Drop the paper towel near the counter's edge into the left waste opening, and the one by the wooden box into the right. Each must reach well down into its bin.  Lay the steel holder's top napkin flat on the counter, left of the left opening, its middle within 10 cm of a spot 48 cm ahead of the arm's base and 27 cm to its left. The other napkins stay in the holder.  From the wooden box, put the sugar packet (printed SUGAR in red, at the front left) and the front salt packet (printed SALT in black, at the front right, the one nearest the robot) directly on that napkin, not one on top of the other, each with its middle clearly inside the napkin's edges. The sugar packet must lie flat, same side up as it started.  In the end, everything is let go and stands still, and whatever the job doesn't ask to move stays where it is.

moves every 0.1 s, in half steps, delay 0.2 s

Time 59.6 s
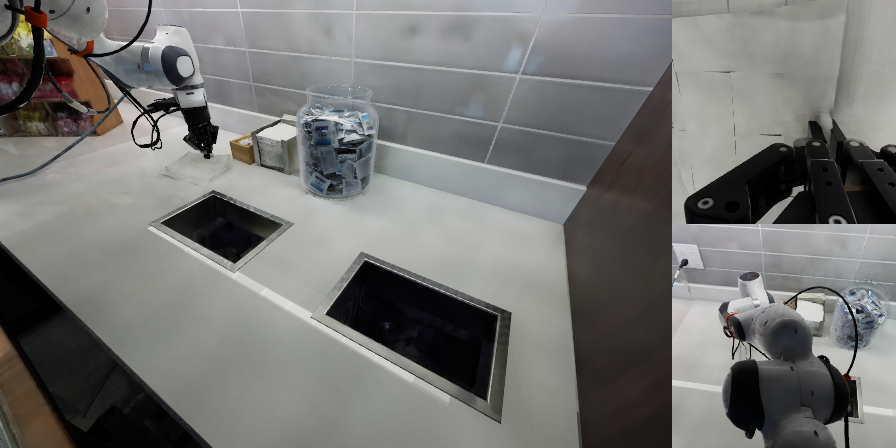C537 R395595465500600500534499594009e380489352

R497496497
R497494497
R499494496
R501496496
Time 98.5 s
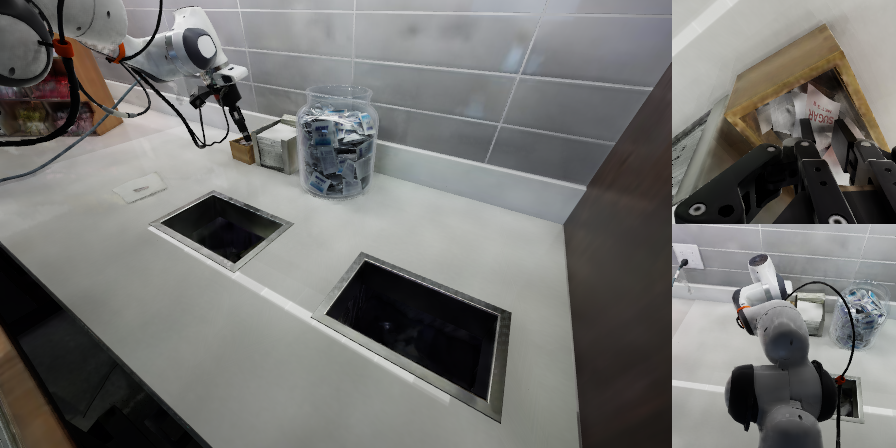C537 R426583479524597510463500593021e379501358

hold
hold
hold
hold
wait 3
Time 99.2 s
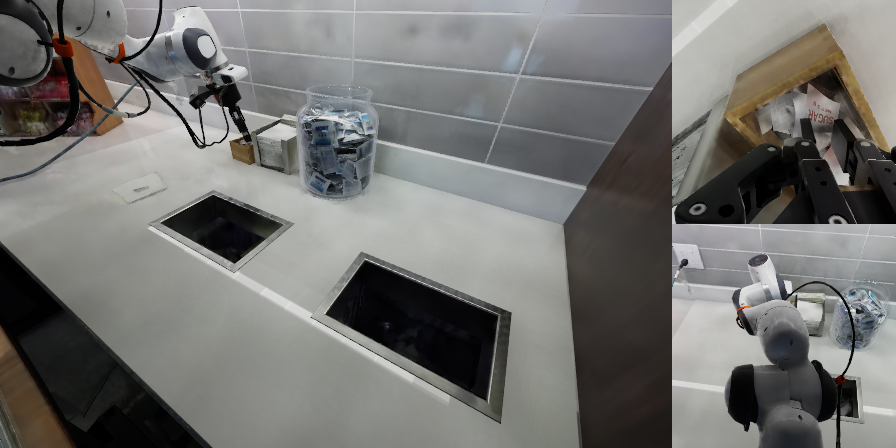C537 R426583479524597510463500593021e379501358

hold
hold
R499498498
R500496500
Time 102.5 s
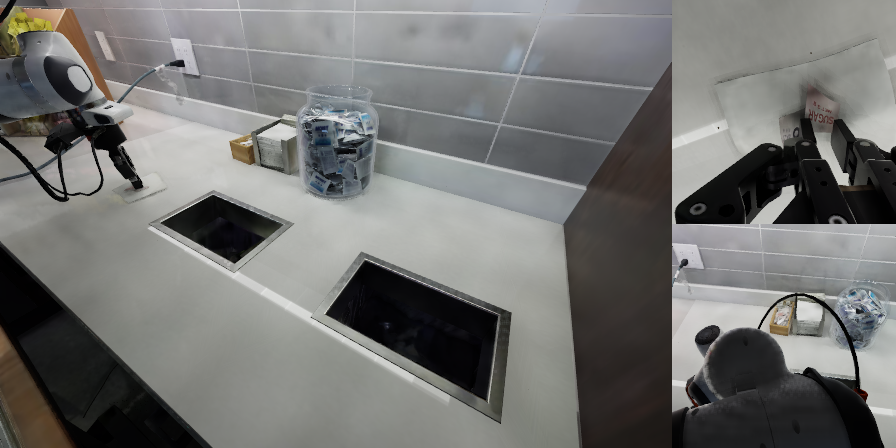C537 R361596422511599505442502582020e363457328

R497494542e496510518
R494494541
R494496533
R497498521
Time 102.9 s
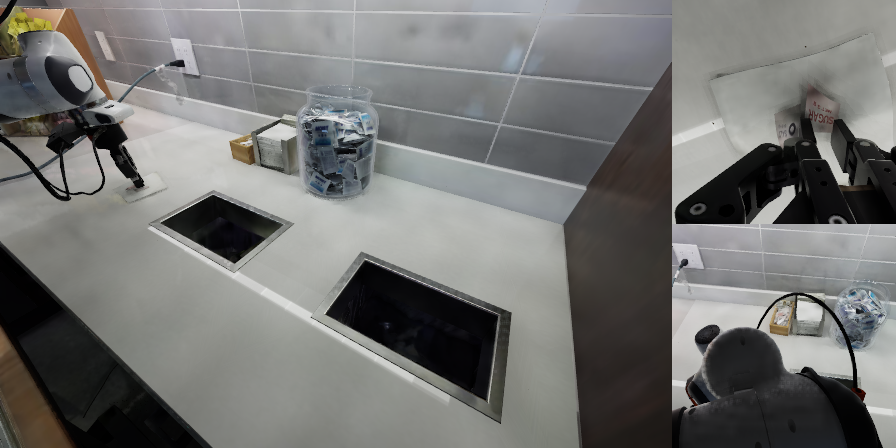C537 R361596425511599507443501582020e363458329

R501500510
hold
R501498496
R500498494
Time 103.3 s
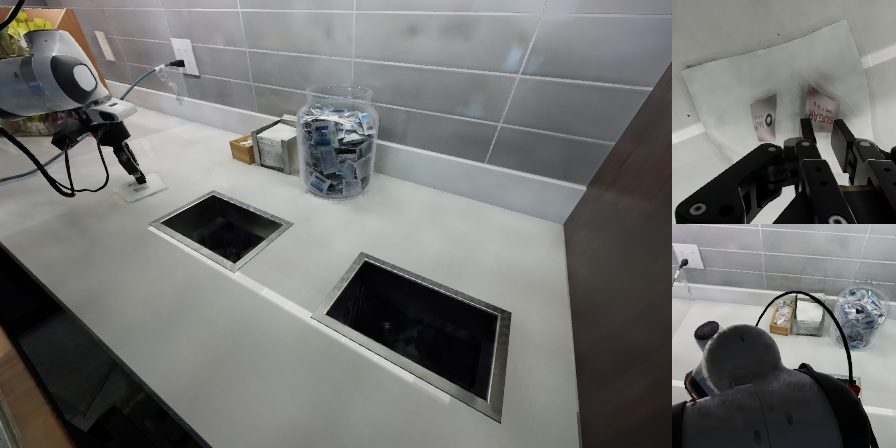C537 R361596428509599507443499582020e363459331

R500496494
R500496494
R500496494
R502496493
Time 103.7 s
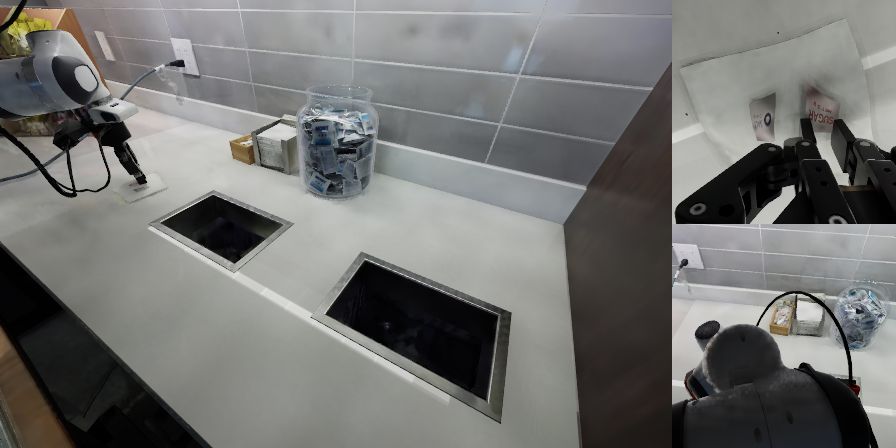C537 R360596428509599507442499582020e363459331

R502496493
R502496493
R502496493499500498514
R502496493499500498509
R503496495499500498509
R501496496
R501498496
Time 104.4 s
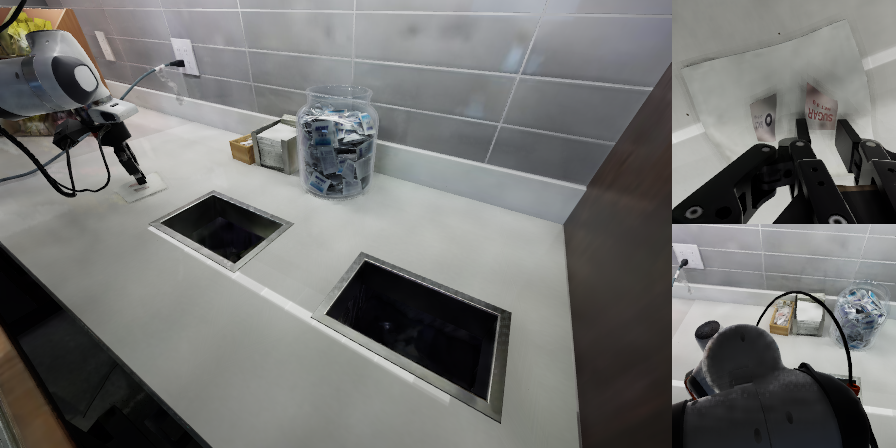C537 R361596428509599507442500582029e363459331

R499500496
hold
hold
hold
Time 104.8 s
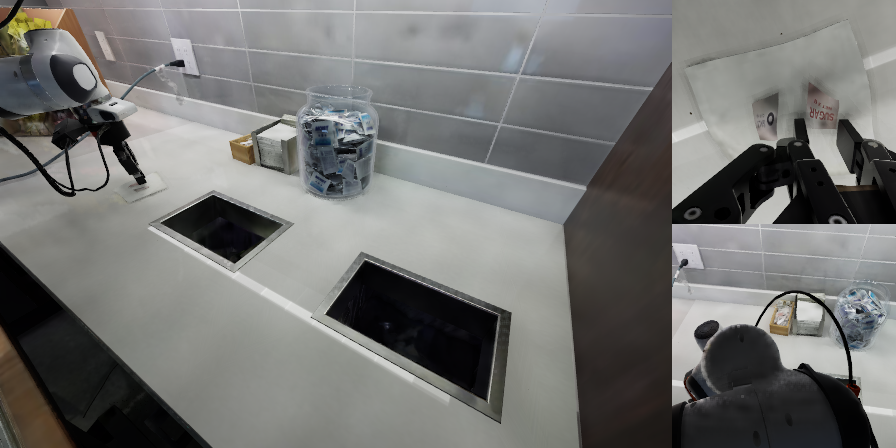C537 R360595428510599507442500581029e363459331

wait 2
R501474502
R501450502
R501404502502500499540
R499370498500500500540
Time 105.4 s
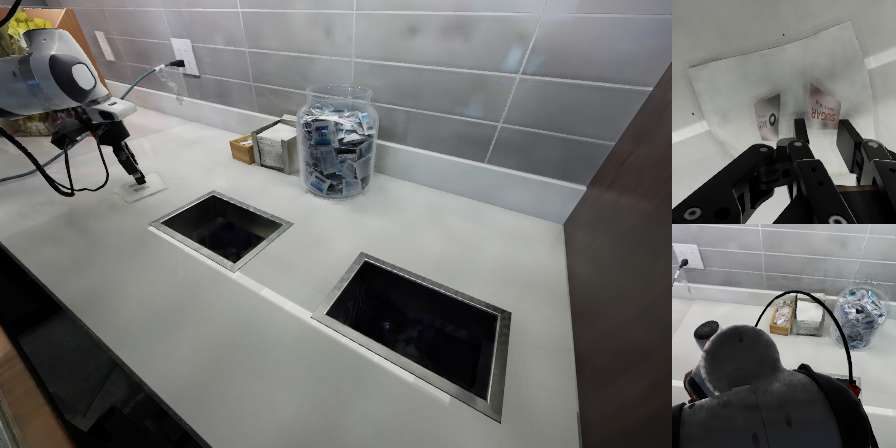C537 R361594428510599507442500582029e361457328

R501342498500498500540
R503328497500498500540
R504340499499498502537
R504358499499498502527
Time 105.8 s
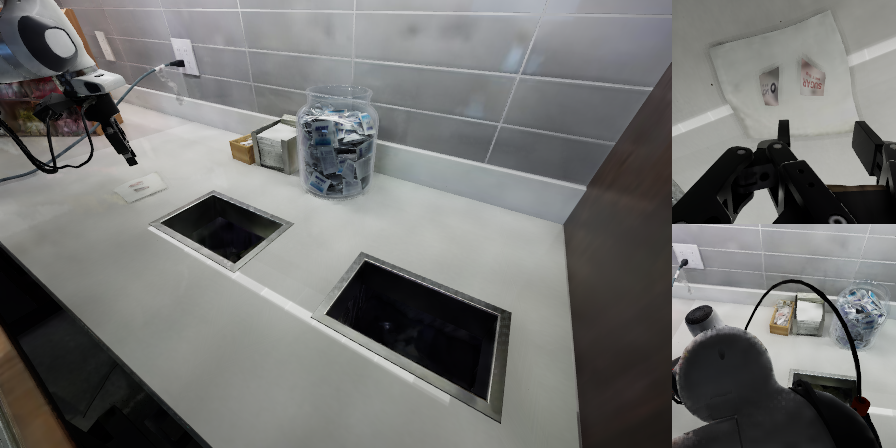C537 R361574428511599508443500582061e356452319

R502400501499498504517
R501434504499496504508
R500468506
R498488509497498505500
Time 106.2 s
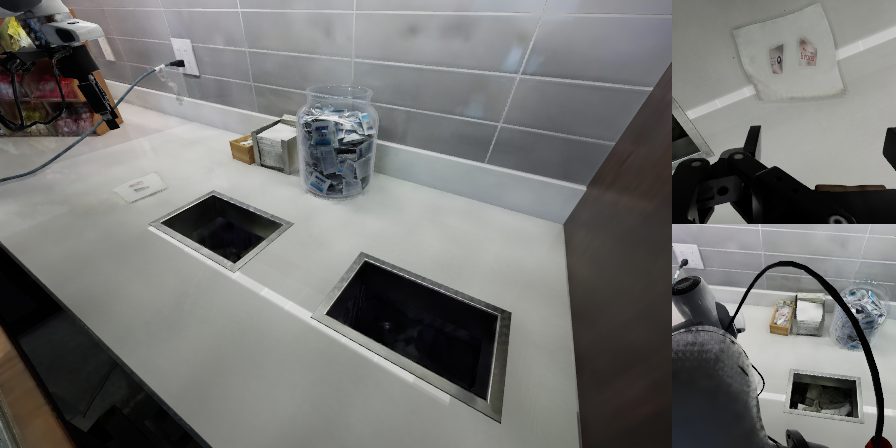C537 R362555427512599508443500582088e351447310

R499498511497498505500
R499500513497498505500
R497500513
R498498515
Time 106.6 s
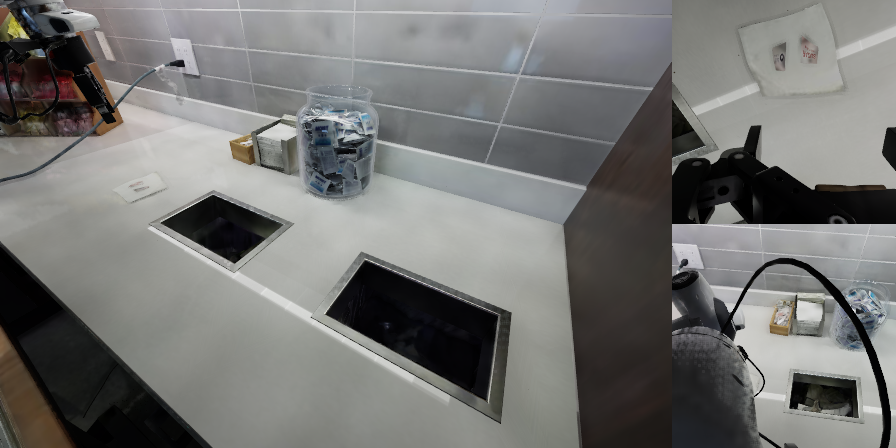C537 R362554426512599508443501582088e350447308

R498500515
R499502513
R499506511
R498506507
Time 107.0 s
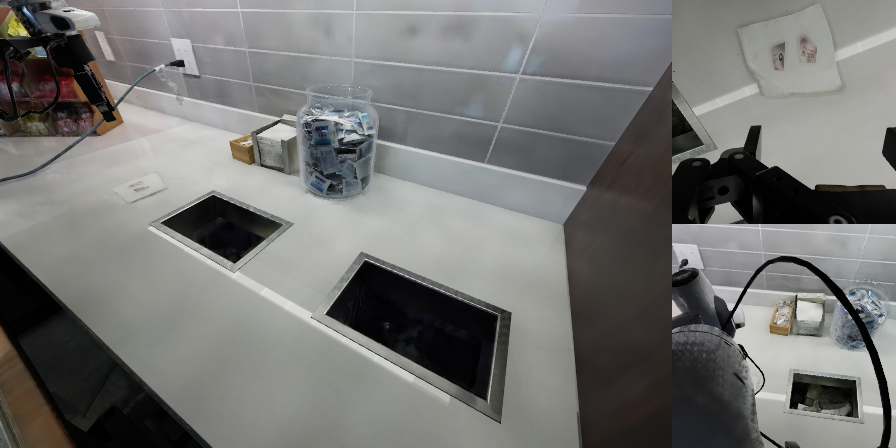C537 R362553427511599507442500582088e350447309

R499504502
hold
hold
R499496498
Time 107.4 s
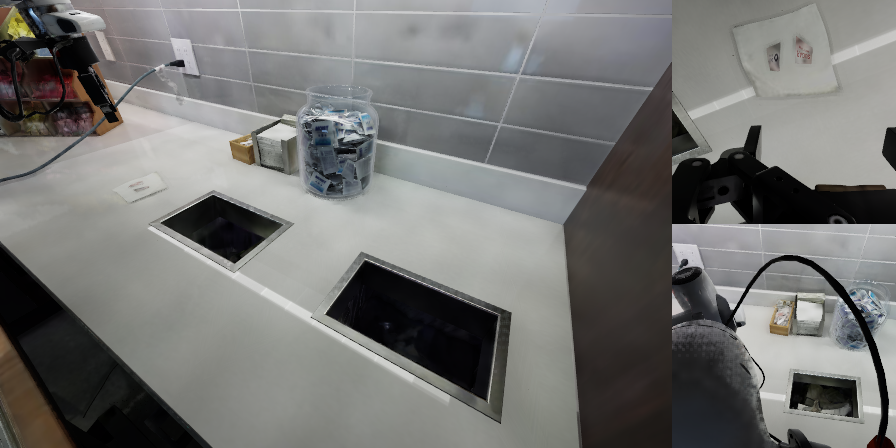C537 R362554428510599507442500581088e351448310

R499498496
R501498496
R501498496
R501498496
R501498496
R501498496
R501498496
R501498496
R501498496
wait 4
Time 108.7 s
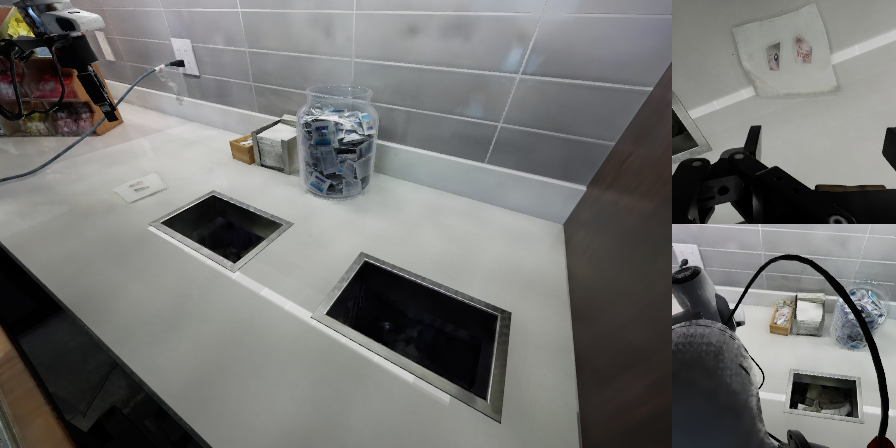C537 R362553428510599507442500581088e351448310

hold
hold
hold
hold
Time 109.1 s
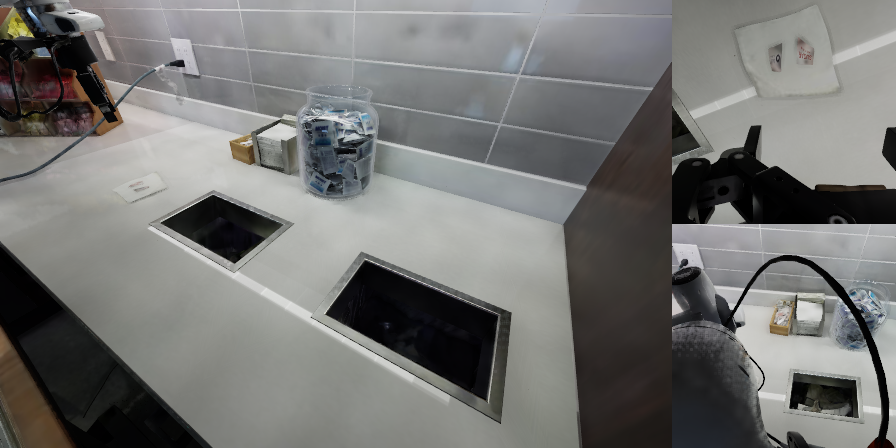C537 R362553428510599507442500581088e351448310

done
